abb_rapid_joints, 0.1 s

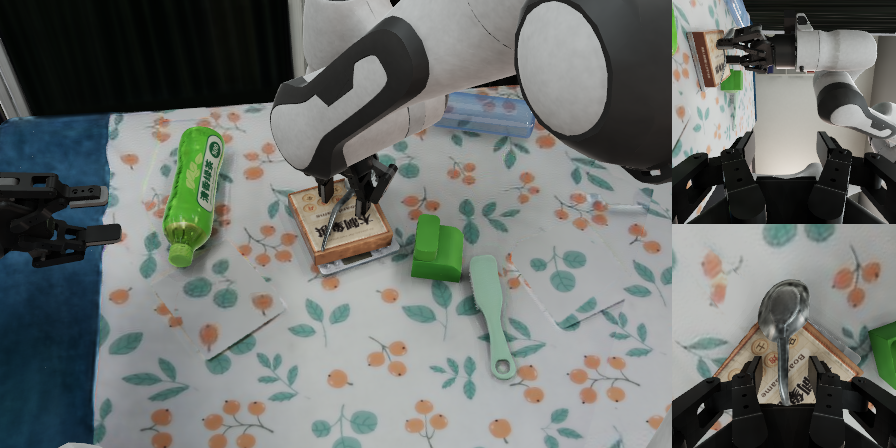R joints 11 25 10 -122 -8 146 17, 533 -40 58, -1 -1 -100, -57 -82 1, 42. L joints 40 27 -9 -127 -59 80 21, 427 236 190, 1 -100 0, 0 0 100, 56. Camera -120 40 858, 61 -6 -79, -11 -99 0
T_ROB_R: MoveAbsJ [11.4,24.7,10.2,-122.0,-7.7,145.7,16.9], vmax, fine, tool0;
T_ROB_R: g_MoveTo 42.1;
T_ROB_L: MoveAbsJ [40.3,26.9,-9.1,-127.5,-59.4,79.9,20.7], vmax, fine, tool0;
T_ROB_L: g_MoveTo 55.7;

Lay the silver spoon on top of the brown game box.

T_ROB_R: MoveAbsJ [11.1,24.4,10.2,-122.0,-7.8,145.5,16.4], vmax, fine, tool0;
T_ROB_L: g_MoveTo 55.2;
